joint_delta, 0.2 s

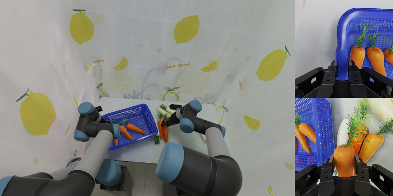R joints -198 -101 141 -117 -63 -39, 330 -80 105, -5 50 -86, 28 -82 -49, 36. L joints -180 -110 147 -130 -97 -24, 278 331 100, 5 -12 -99, 40 -91 14, 17. Camera -132 32 1089, 57 2 -82, 7 -100 2

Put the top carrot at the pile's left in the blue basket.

R486481483539496484464 L500500500500500500483
